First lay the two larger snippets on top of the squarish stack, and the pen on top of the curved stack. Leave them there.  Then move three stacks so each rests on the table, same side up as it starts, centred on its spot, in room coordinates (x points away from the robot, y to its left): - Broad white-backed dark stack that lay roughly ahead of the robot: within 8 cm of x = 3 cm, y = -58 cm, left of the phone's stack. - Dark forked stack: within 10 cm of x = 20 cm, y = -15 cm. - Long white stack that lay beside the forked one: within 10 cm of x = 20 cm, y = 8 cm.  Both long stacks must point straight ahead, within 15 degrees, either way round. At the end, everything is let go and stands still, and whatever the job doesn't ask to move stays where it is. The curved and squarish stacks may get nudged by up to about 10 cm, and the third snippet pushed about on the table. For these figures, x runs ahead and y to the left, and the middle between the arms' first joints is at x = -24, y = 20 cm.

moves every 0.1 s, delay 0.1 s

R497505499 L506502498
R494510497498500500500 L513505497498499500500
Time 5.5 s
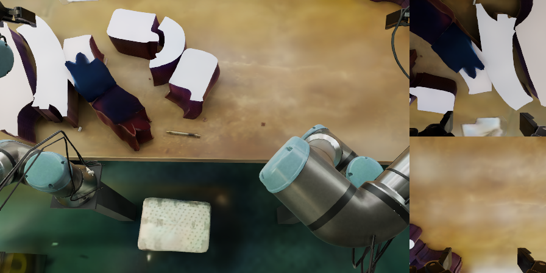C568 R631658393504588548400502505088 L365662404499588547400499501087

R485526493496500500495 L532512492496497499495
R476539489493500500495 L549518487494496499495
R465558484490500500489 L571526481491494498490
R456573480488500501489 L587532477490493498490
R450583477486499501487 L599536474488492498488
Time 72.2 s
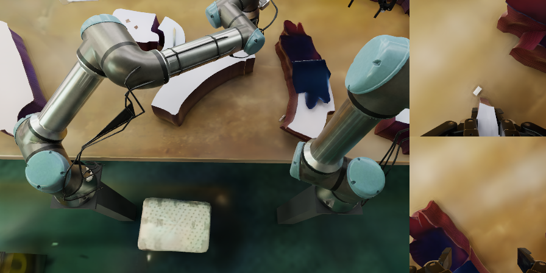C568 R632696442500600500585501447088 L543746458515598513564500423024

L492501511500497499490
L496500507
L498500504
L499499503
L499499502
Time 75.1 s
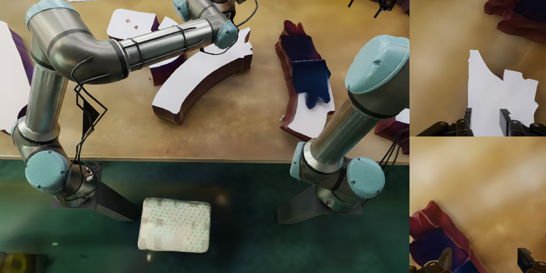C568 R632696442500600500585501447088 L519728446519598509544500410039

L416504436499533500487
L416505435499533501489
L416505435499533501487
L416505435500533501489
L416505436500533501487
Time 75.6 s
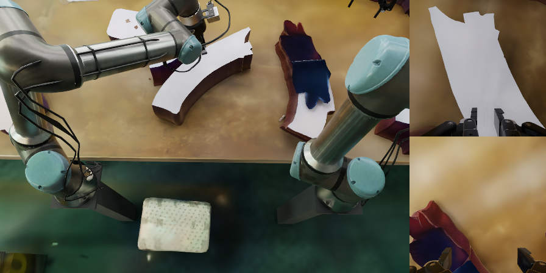C568 R632696442500600500585501447088 L491728426521598502508500400024

L416504436500533501489
L416504436499533500487
L417504436499533500489
L422505440499531501488
L427505444499528501490
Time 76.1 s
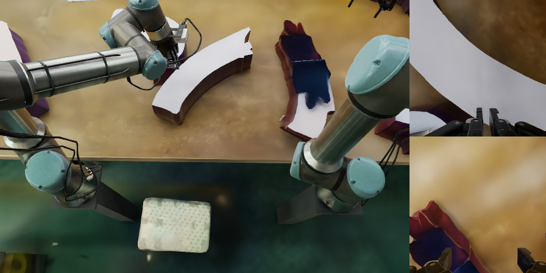C568 R632696442500600500585501447088 L468728410521598496477500403011

L439507453499524501492
L449509461499520501493
L463512471499514501500
L475514480499510501500
L484512487499506501500
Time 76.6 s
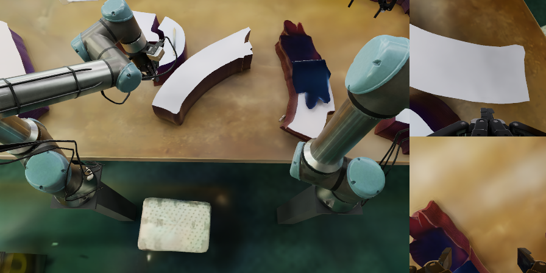C568 R632696442500600500585501447088 L450730398519598491454500411001

L491510492499503501500
L495507496
L497505497
L498503498
L498503498
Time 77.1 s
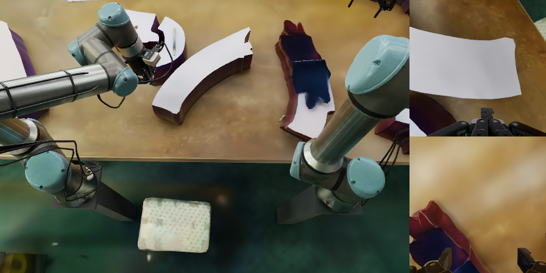C568 R632696442500600500585501447088 L448732396518598490451500413001

L498503498
L498502499
L499502499
hold
hold
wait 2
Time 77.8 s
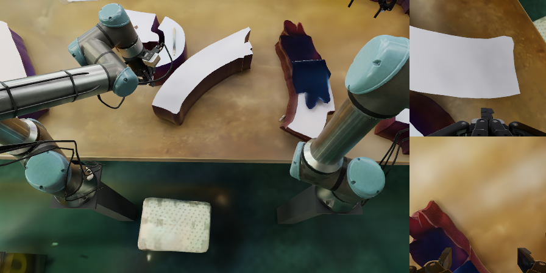C568 R632696442500600500585501447088 L447732396517598489451499413001

hold
L500506500
L500512500
L499528500
L498541500
L501544498
L504543497
L510532492
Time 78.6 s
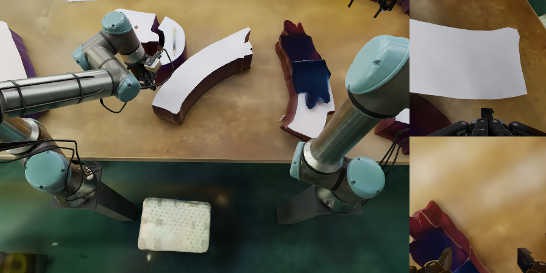C568 R632696442500600500585501447088 L447741395517598489451499413001

L516522488500499500500
L525513478500494500500
L532507469500490500500
L540504460500486500500
L546501455500483499500
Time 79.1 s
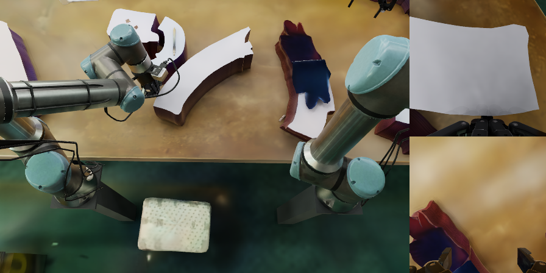C568 R632696442500600500585501447088 L452748391518598490455499411001

L551500453500482499500
L553499453500481499500
L556499454501481499500
L558499456501480500500
L561499459501480500500
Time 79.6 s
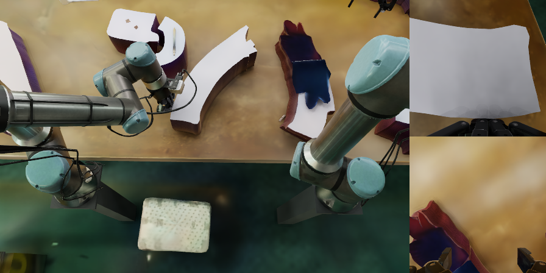C568 R632696442500600500585501447088 L469748375519598494474499403001

L562499462500480500500
L565499466500480499500
L567499469500481499500
L569499473500481499500
L570499476500481499500
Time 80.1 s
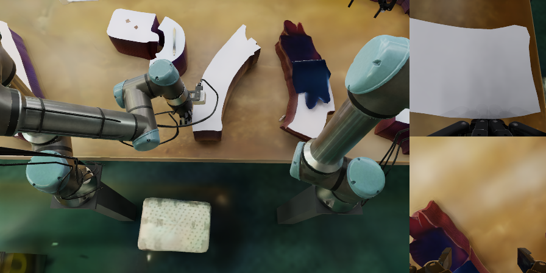C568 R632696442500600500585501447088 L487748364520598498495499400001

L571499480500480499500
L572499483500480499500
L568499487500482500500
L563500490500483500500
L550500493501487500500
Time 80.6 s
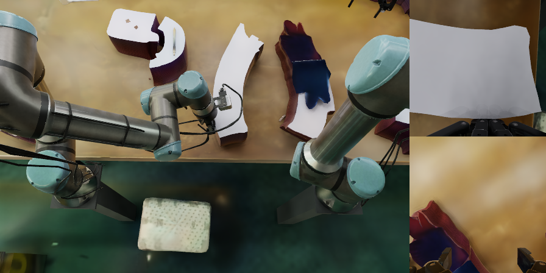C568 R632696442500600500585501447088 L506748358520598502513499401001

L539500495501490500500
L525500497501493500500
L515500499500496500500
L508499499
L504499500
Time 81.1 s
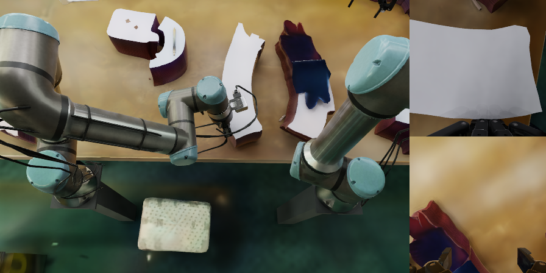C568 R632696442500600500585501447088 L516748356520598504523500403001

L503499500
L502499500
hold
hold
hold
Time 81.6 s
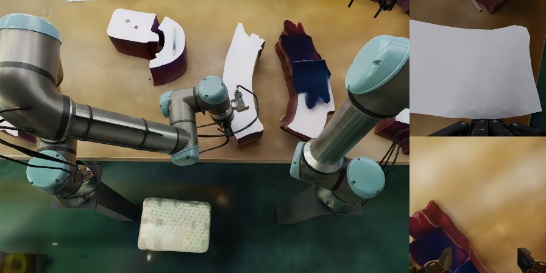C568 R632696442500600500585501447088 L517748356520598504524499403001

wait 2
L494496498
L488492497
L472480496500501500514
L457470496500501501507
L440457501500502502529
L427446507500504503529
L418439512499505503540
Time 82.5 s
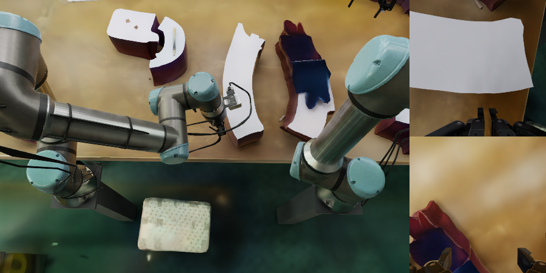C568 R632696442500600500585501447088 L508741356520598504523500403010

L412435516499505504540
L412435517499505504540
L413436517499505504540
L422443515499505504540
L431450513499504503534
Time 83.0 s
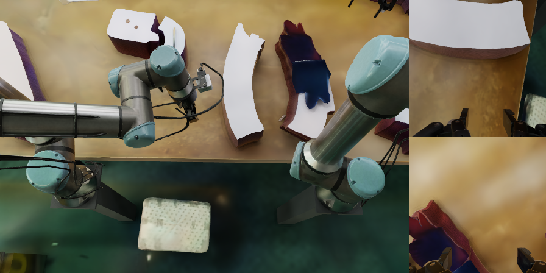C568 R632696442500600500585501447088 L482719362516599502517500402056

L447462509499503503532
L461471507500503502522
L475482504500502501511
L485489502500501501505
L492495501
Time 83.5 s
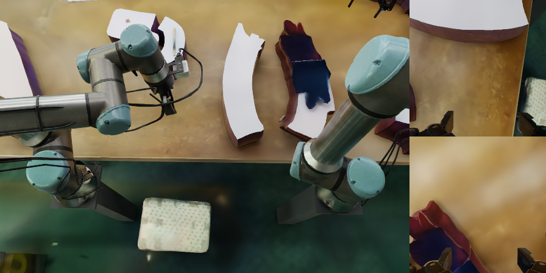C568 R632696442500600500585501447088 L469710365514599502514500401087

L495498501
L497499500
L498500500
hold
hold
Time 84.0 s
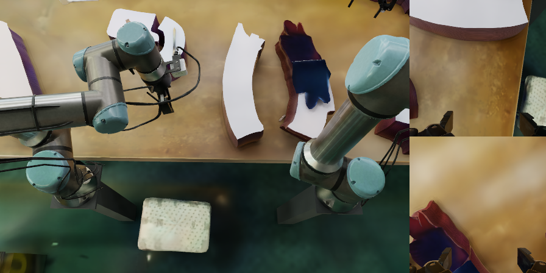C568 R632696442500600500585501447088 L468709365514599502514500401087

hold
hold
hold
hold
hold
